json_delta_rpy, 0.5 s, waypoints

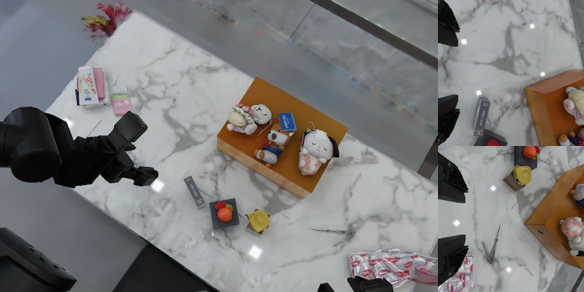R 294 -190 201, 37 38 -85, 71 -71 -1, 46. L 285 346 190, 40 -11 -91, -27 -96 0, 66. Camera 185 57 1122, 24 16 -96, 55 -83 0

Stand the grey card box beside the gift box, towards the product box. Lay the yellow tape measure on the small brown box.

{"right": {"position": {"x": 0.1, "y": 0.0, "z": 0.1}, "rotation": {"roll": 0.1, "pitch": 0.0, "yaw": 0.1}, "grip": 0.56}, "left": {"position": {"x": -1.7, "y": 4.8, "z": 1.0}, "rotation": {"roll": 0.3, "pitch": 0.2, "yaw": 0.3}}}
